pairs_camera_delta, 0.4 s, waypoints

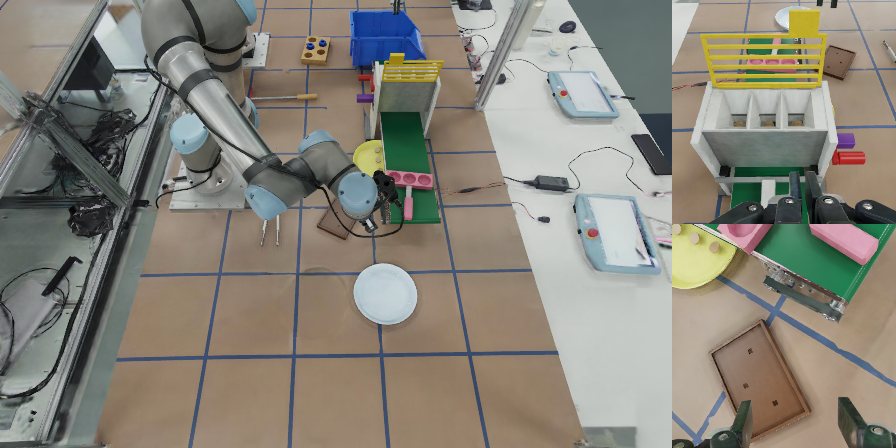R 64 -31 979, 7 11 99, 54 83 -13, 62. L 195 -691 1128, -1 96 26, -100 -1 1, 8. Camera 998, -1 -50 -87

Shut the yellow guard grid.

R: position x=+114 y=-24 z=+16 rotation rx=+1.2 ry=-2.7 rz=-36.5 | L: position x=+0 y=+0 z=+0 grip=+1
